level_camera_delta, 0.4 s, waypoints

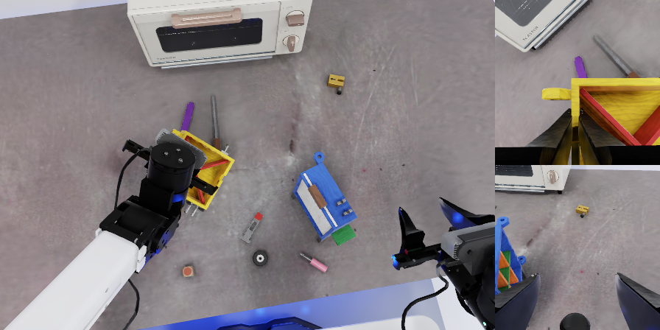R 275 573 136, -20 48 85, 97 0 23, 64. L -134 641 271, -4 61 79, 80 49 -34, 6. Camera 764, 0 94 34, 100 0 0

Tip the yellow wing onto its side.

R500500500500500500499 L535466518532509529494
